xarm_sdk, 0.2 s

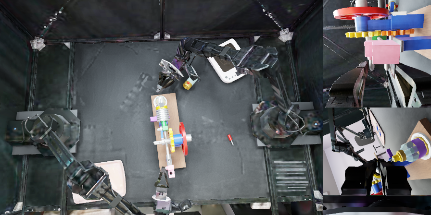R 141 22 117, -81 54 -22, -4 -42 -91, 0. L -178 18 129, 99 -16 -2, -2 1 -100, 31. Camera -158 24 1053, 23 -1 -97, -4 -100 0
right.set_servo_cartesian([141.2, 22.1, 117.3, -103.4, 21.2, 51.6])
right.set_gripper_position(0)
left.set_servo_cartesian([-177.9, 17.8, 128.6, -91.4, 0.2, -99.2])
left.set_gripper_position(478)

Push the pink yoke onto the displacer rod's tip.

right.set_servo_cartesian([141.2, 22.1, 117.2, -103.3, 21.2, 51.6])
left.set_servo_cartesian([-181.5, 16.7, 131.5, -90.6, -2.1, -99.6])
left.set_gripper_position(0)
